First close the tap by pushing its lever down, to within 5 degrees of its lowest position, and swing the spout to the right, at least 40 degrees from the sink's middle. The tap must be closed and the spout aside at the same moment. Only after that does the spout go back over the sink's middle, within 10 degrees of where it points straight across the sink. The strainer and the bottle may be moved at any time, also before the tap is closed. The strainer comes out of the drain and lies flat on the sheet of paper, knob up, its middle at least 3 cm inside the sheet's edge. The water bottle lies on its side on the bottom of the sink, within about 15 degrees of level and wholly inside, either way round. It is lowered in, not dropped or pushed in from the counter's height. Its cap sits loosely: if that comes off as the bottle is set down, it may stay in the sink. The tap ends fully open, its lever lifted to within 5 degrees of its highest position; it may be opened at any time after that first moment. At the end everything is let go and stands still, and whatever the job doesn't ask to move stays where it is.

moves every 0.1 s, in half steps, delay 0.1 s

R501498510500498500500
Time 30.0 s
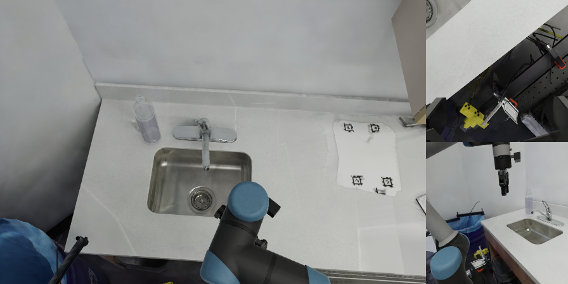C563 R516735297500600498575499434085

R503492538501492499500
R504486582504482499500
R503482627504472499500
R498488665506464497500
R486498696506460497500
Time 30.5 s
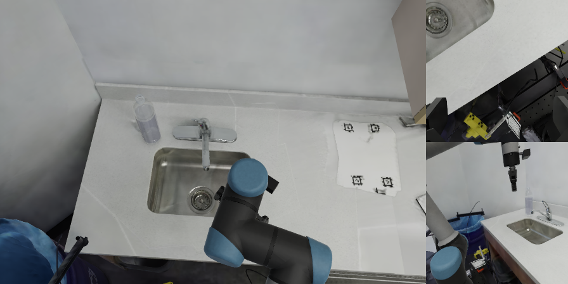C563 R517732317501600501584500446085

R468516719507456496500
R448534732509454497500
R428554735509452497500
R413572724509452497500
R402584704506456497500
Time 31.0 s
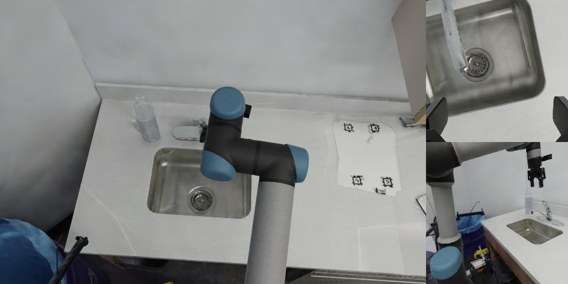C563 R505740369502600509598500479085

R398590675506460497500
R403586642506468497500
R420574604504474499500
R448550564501484499500
R475526526499492499500
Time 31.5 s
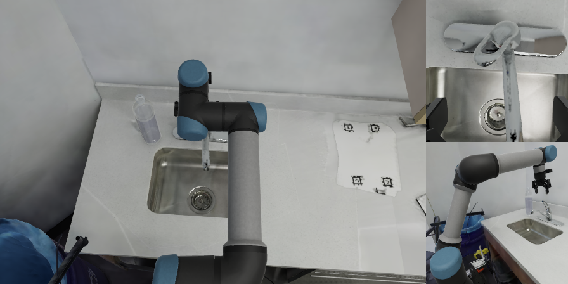C563 R486756399501599514600499503085

R493510504
R499506499
R499506499
R499506499
R499506499
R499504499
R500504500
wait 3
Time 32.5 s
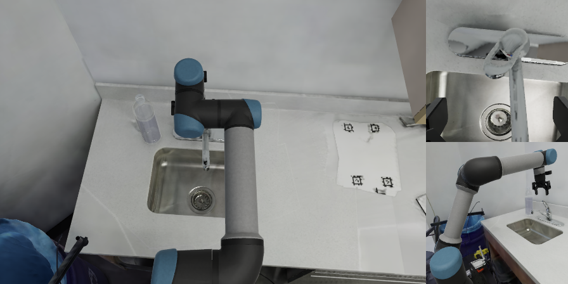C563 R485757400501599514600498504085

hold
R498504510501492499482
R495510521506484497482
R494512528507478496465
R492512530507478496480
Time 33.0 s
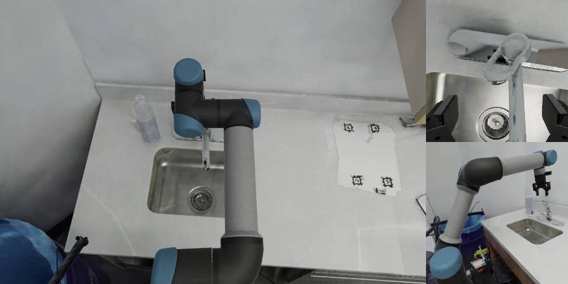C563 R484759403501599516599497512066

R494512528504476496465
R492510530506476494480
R494510528506476494465
R491510528507478496480
R494514525506478497471
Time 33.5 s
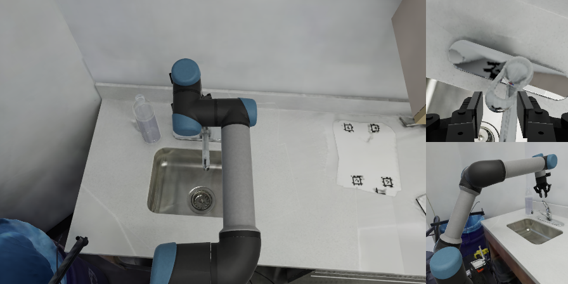C563 R483762409502598520595492530013

R494514522504480496487
R494522517503482494489
R495524513502484496500
R496526507503484497500
R497528506500484497500
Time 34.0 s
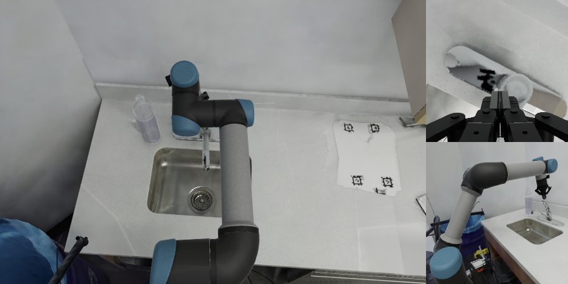C563 R482767412502597522590488543001

R500524497499488499499
R504514490496492498499
R509506480492496500499
R512498475490498501499
R515494472490500501499
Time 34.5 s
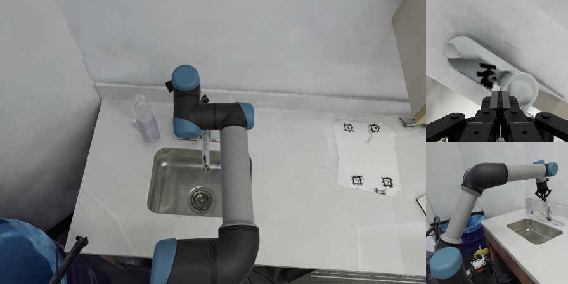C563 R483771410502598517587490549001

R515494472490500501499
R515494472490500501499
R516494471490500501499
R516494471493500501499
R515496472493500501499
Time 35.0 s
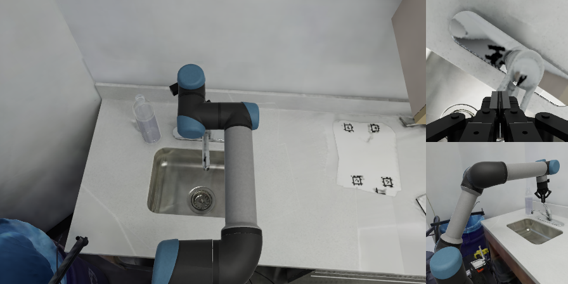C563 R486772403501600509587495550001

R510496482
R509496483496500501499
R510498482496500501499
R512498480494500500499
R512500483494500500499
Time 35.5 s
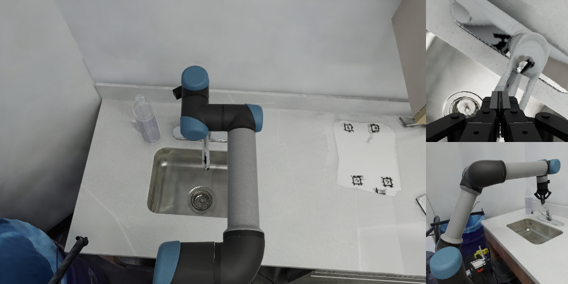C563 R488773399500600504586497550001

R510498485
R512500486496502501499
R510498487
R509498489
R507498490
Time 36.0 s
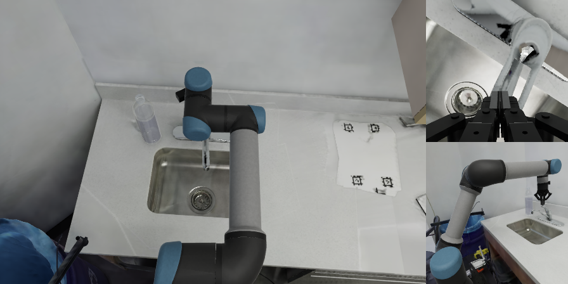C563 R490774396500600501587499550001

R506498492499500501499
R507498493
R507498493
R506498494
R504496496
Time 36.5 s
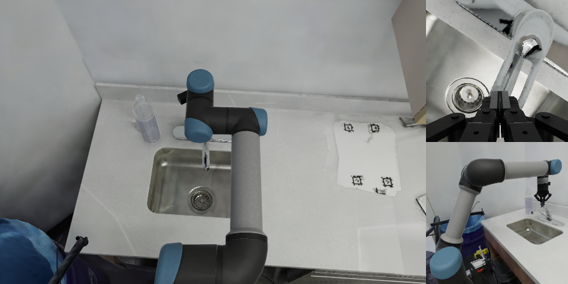C563 R491775395500600500587500550001

R504496496
R504496496
R504496496
R506496494
R506498494
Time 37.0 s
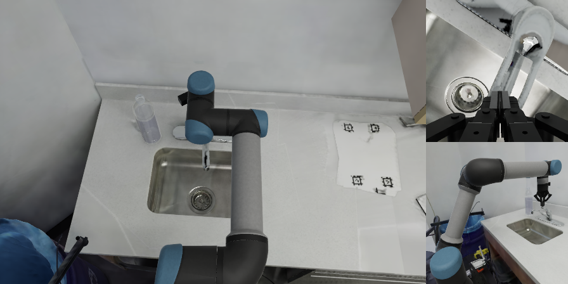C563 R491776394500600500587500550001

R507498493
R507500493
R507500493
R507502493
R509504492
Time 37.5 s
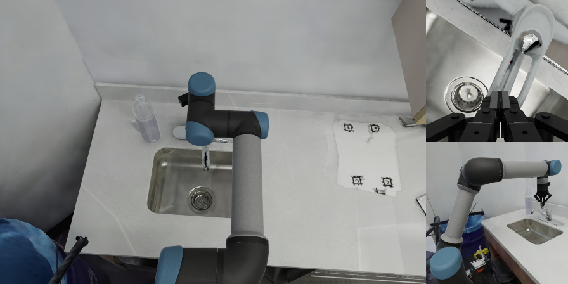C563 R492776394500600501587500550001

R509504492
R509504492
R507504493
R509504495
R509504495
R509504495
R509504495
R507504496
R507504496
R507504496
R497500489
R489494483
R482490478
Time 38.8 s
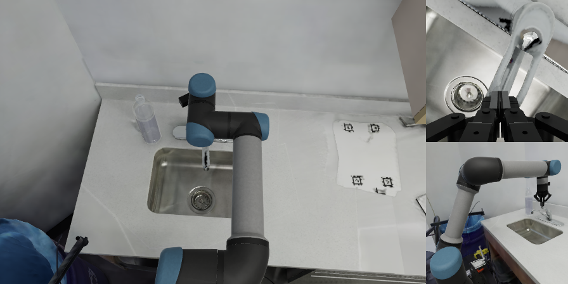C563 R491775392500600501587500550001

R486490483
R488496481
R485502478
R481506474
R485504478
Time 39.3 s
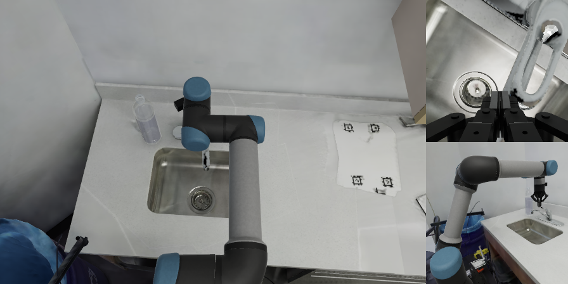C563 R487776388500600500587500550001

R486504480
R485504478
R481506474
R485504478
R489508483
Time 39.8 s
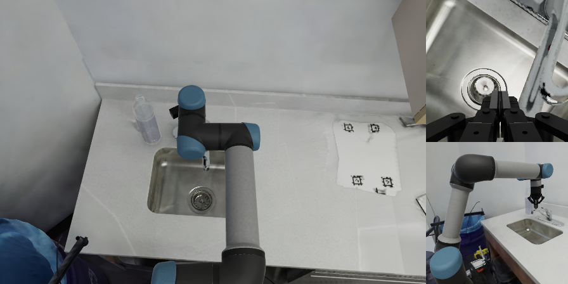C563 R484779383500600500587500550001

R493514484
R493520484
R495512489
R509506492500498500499
R520504492500494500499
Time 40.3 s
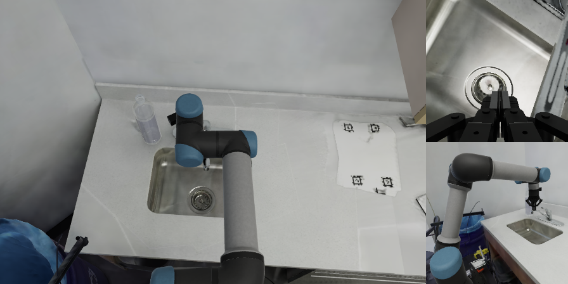C563 R483783380500600500586500550001

R524506491500492500499
R527502494501492499499
R531496495503492500499
R535492497503492500499
R530492496501492501499
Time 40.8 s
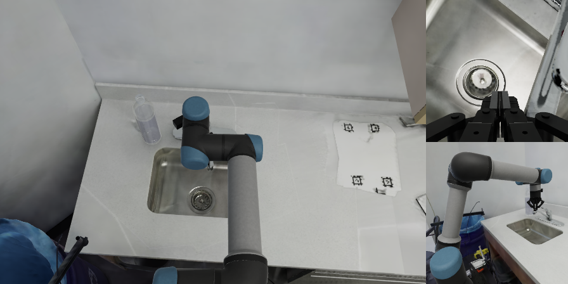C563 R489785379500600499583500556001

R530494499500492500499
R533494499500492500499
R535494499501492499499
R531494498501494499499
R531494501503492500499
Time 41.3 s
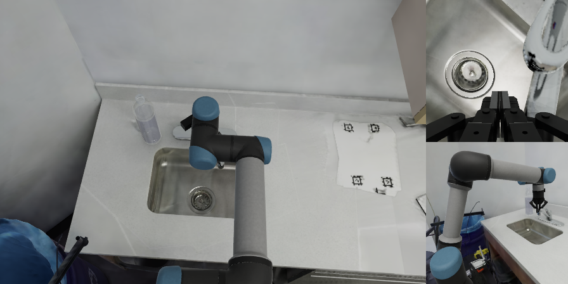C563 R496785379500600499579500561001

R534494504501492501499
R535494505501490501499
R531494504500492500499
R530496508501492499499
R532496511501492499499
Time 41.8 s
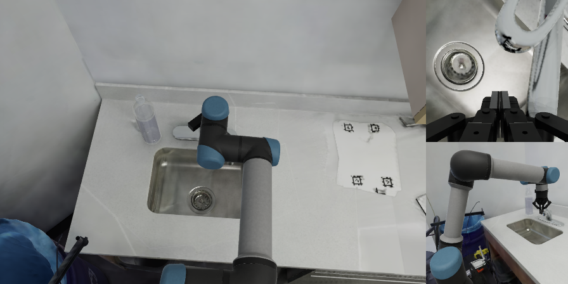C563 R502785379500600499574500567001

R534496512500492500499
R529496511500494500499
R529496513500494500499
R531498515500492500499
R534498518500490500499
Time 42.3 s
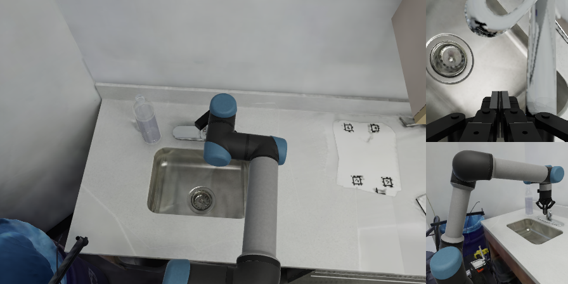C563 R508784382500600499570501572001

R528498515501492501499
R528498518503492500499
R529498519501492499499
R532498522501492499499
R526498519500492500499
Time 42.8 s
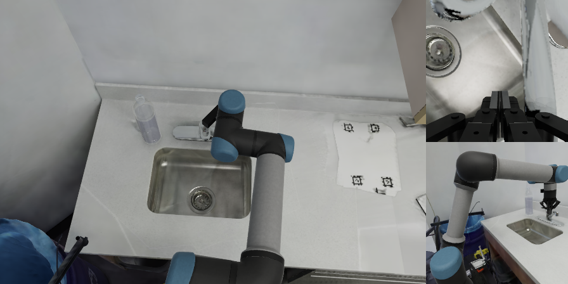C563 R514785385500600500564500576001

R509488497500492500499
R492478477500492500499
R470456443500488500523
R455438421501482501523
R444426404501478501522
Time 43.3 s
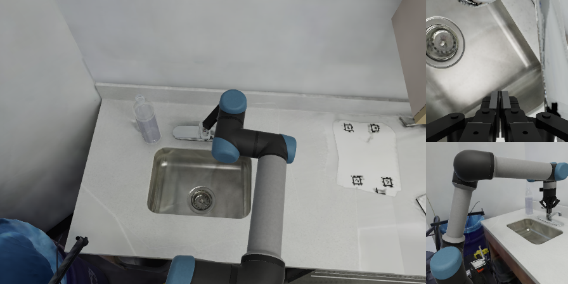C563 R511779378500600499557501582015

R443424400503478500509
R463450436501486499500
R484474471501494499500
R500494500
R499496499
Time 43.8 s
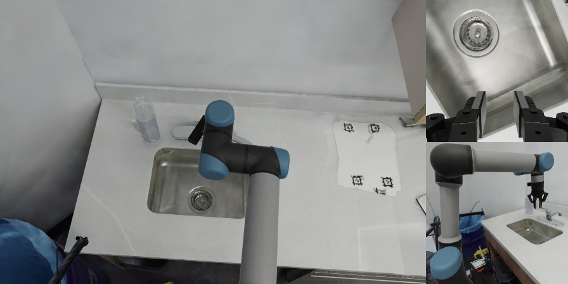C563 R504770366500600500549500587024

R499496499
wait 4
R498512504
R493548513
R484602521
R475656523
R469694516
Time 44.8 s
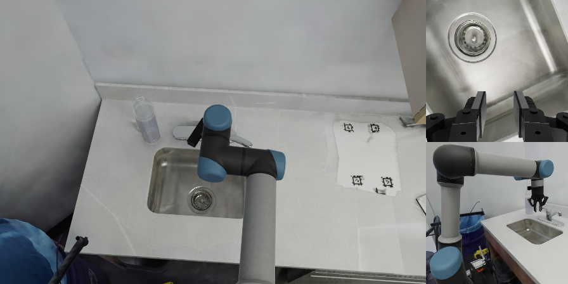C563 R502784369501600501549499587024

R462716501
R458722482
R457714464
R460694450
R465664443
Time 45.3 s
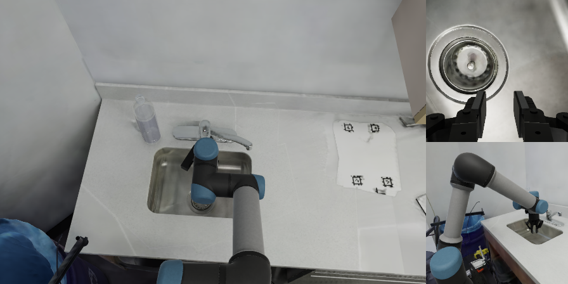C563 R493831365501600501549499587024

R471626447
R481580463
R492538480
R499514493
R500508497
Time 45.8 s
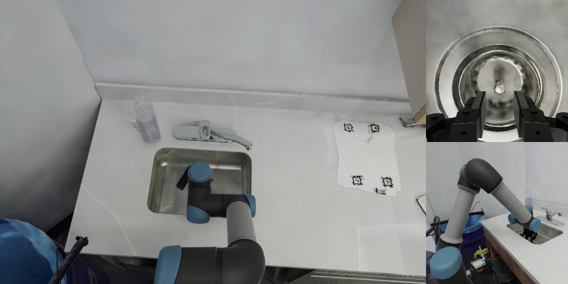C563 R489847358501600501549499587024

R500506497
R500506497
R500506497
R501504499
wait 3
R499514501
R499524501
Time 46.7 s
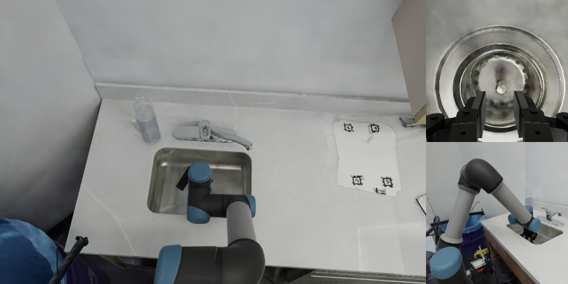C563 R489848357500600500549500587024

R498534504
R498532504
R498524504
R497516503
R499512501
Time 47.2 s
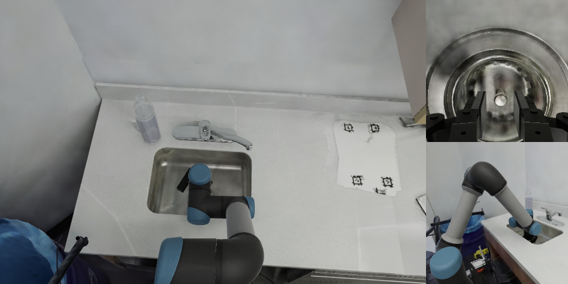C563 R489854358500600500549500587024

R499510501
R499506501
R499504501500498500476
R499502501500498500476
R500500503500500500478
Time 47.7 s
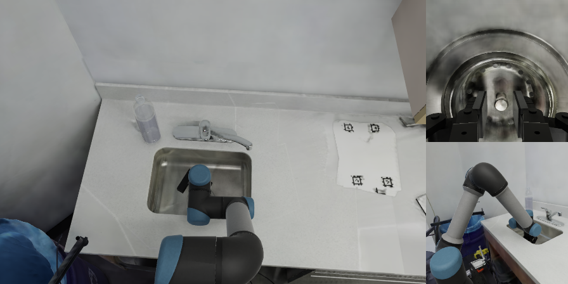C563 R489856358500600500548500587011

R500498503500500500489
R500498503500500500489
R500500500501500501489
hold
hold
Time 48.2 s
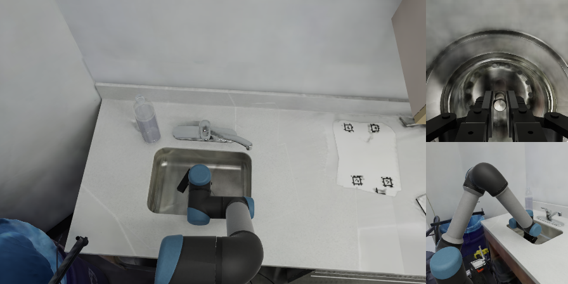C563 R489856358500600500549500587011

hold
hold
R503450500
R504402499
R521370496500506500490
R534374492500512500490
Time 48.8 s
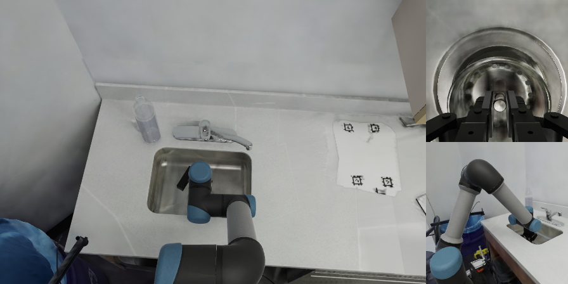C563 R490843357500600499549501587011

R553378488500520500490
R557376487501522499490
R564380486501522499490
R564380486503522500490
R574388488503522500490
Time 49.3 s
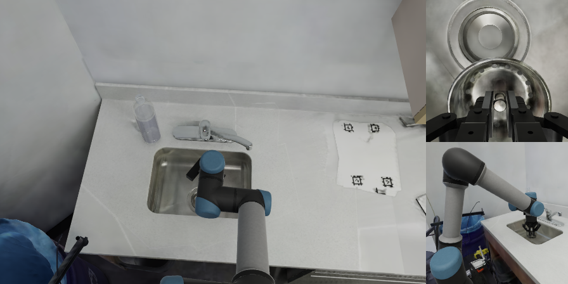C563 R502817354500600499563501578011

R579394488503522500490
R594406488501522499490
R601414487500522500490
R608420488500522500490
R611422488501520499490
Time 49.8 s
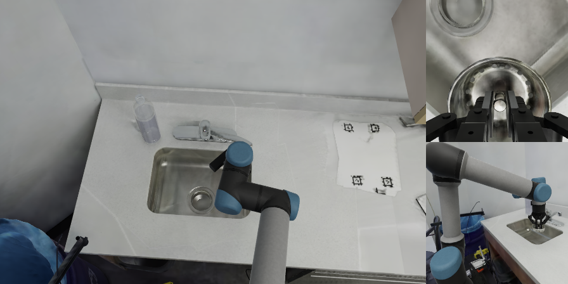C563 R523796350500600499575501566011

R571450493501514499490
R531476498
R500494500
R501494501
R501496501
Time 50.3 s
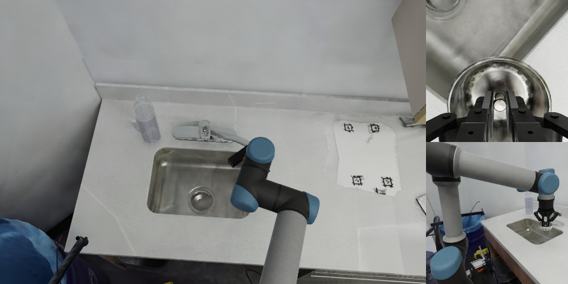C563 R532790349500600499579500561011

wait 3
R507498507
R526494522501502501490
R556492547500508500490
R588490568500512500490
R617492585500516500490
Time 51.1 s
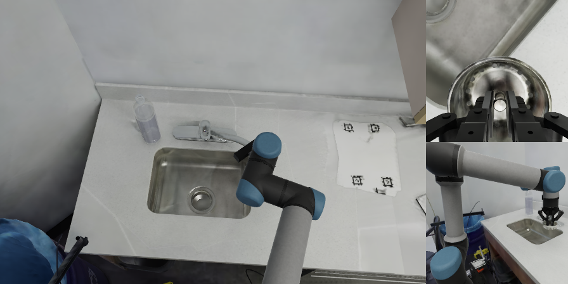C563 R540788357500600500581500558011

R644496592500520500490
R669502596499522501490
R687510592499524501490
R703520582499524501490
R709530568500526500490
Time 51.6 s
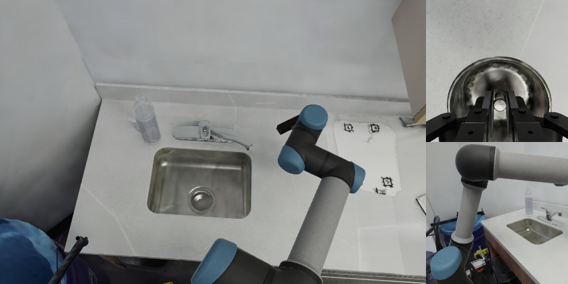C563 R579788378500600500590500543011

R712538554500526500490
R709544536499526501490
R696550520499524501490
R680552505499522501490
R654552494499518501490
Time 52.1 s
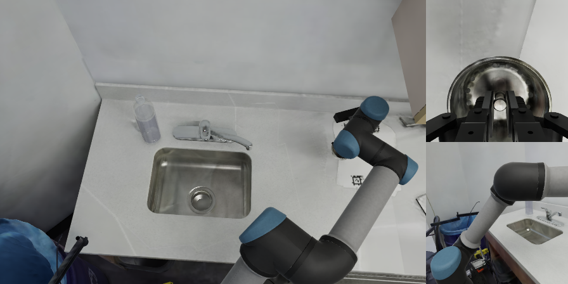C563 R625796386500600500597500525011

R628548489499516501490
R594540488499512501490
R557528490500508500490
R523516495
R506510497
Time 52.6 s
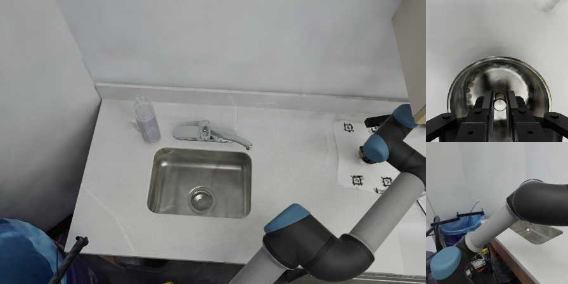C563 R645803384500600500599500517011

R500506500
R500508500
R500508500
R500508500
R500504500
R500504500
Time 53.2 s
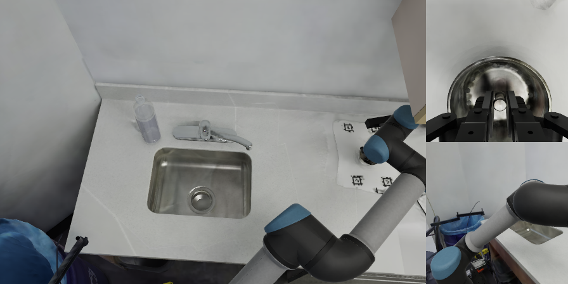C563 R645803384500600500599500517011

R500502500
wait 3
R500512500
R500524500
R500530500
R499524499
R499520499
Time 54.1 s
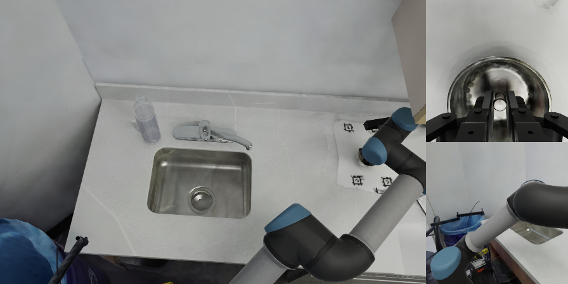C563 R645807384500600500599500517011

R499514499
R500508500
R500504500500500500516
R500502500500500500516
R500502500500500500516
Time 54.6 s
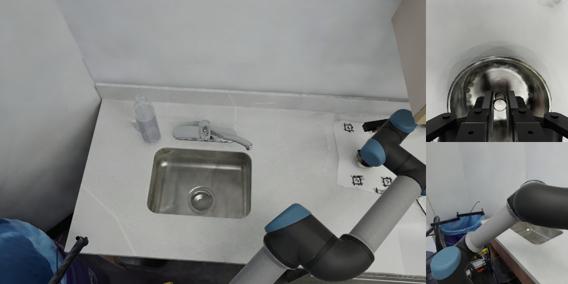C563 R645809384500600500599500517020

R500502500500500500507
hold
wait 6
R490458498501500501500
R482416495504498502500
R445398489517496506508
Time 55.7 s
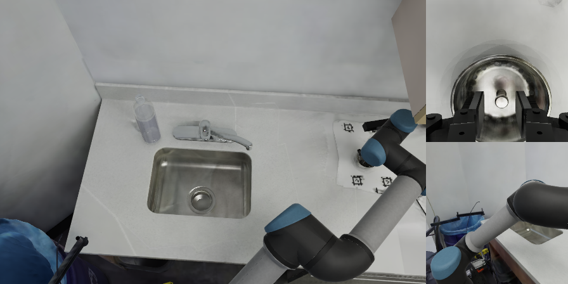C563 R644804383499600501599501517027

R417410483530494508508
R393420478538494511515
R394418476538494508508
R393420478537494509514
R394420476537492509507
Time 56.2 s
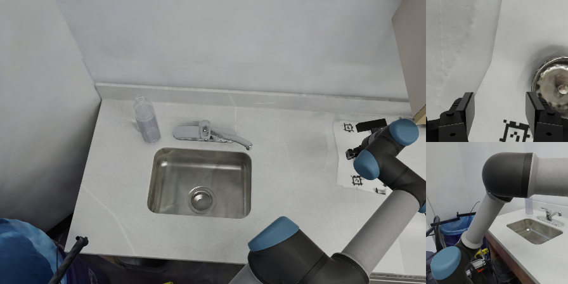C563 R622787379491596525598503522043

R394420476537492509514
R393418475537494509507
R392420473537494509514
R393420475538494511507
R393422475538492508514
